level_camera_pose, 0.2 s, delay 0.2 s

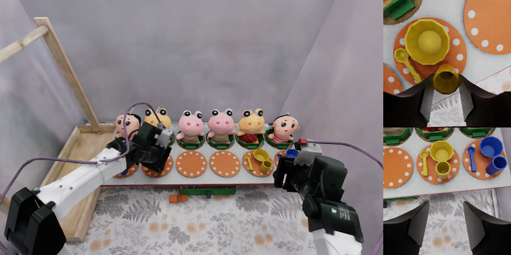R 326 553 335, 7 51 86, 100 0 -8, 54. L -114 645 426, 27 81 52, 88 0 -47, 38. Camera 810, 2 71 70, 100 -3 0
R582638334507551586600500492054 L471661356527581552588500453038

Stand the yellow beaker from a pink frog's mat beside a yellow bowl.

R580638336507549587600499493054 L471661356527581552588500453054
